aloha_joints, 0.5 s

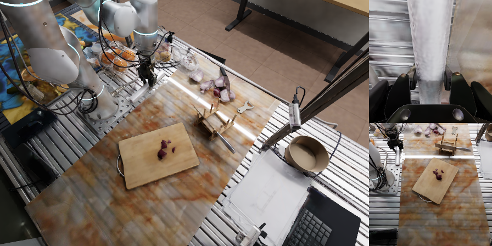R joints 54 -12 34 150 -13 57 6, 85 247 31, 1 -21 -98, 100 8 0, 40. Camera 658 -83 790, -31 34 -89, 75 67 0
[0.951, -0.205, 0.601, 2.621, -0.226, 0.996, 0.107, 0.41]

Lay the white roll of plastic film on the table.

[0.914, -0.086, 0.673, 2.565, -0.089, 0.863, 0.012, 0.21]
